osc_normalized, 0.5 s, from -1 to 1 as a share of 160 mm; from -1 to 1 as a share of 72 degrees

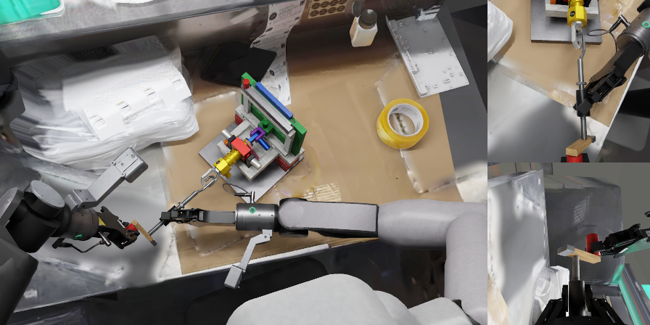R 349 138 104, 37 93 -1, 0 1 100, 20. L 342 217 138, -4 -32 -95, -90 -39 17, 20. Camera 108 61 1099, 29 -10 -95, -34 -94 0

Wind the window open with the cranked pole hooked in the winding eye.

[-0.019, 0.061, -0.002, 0.000, 0.000, 0.000, 1.00, -0.021, 0.057, -0.006, 0.000, 0.000, 0.000, 1.00]
